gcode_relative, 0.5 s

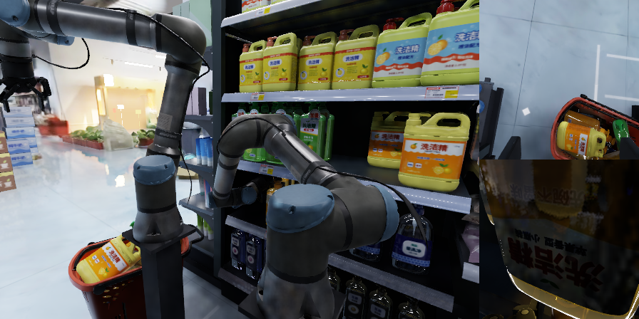R 735 200 197, 86 -36 35, 38 92 -1, 52. L -184 667 530, 7 36 -93, 99 10 12, 88. Camera -396 -396 538, 77 60 -21, 61 -79 0

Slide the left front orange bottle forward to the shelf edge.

T1 G91 G1 X1.0 Y-0.5 Z-0.1 A0.2 B-0.2 C-0.1 S0.0
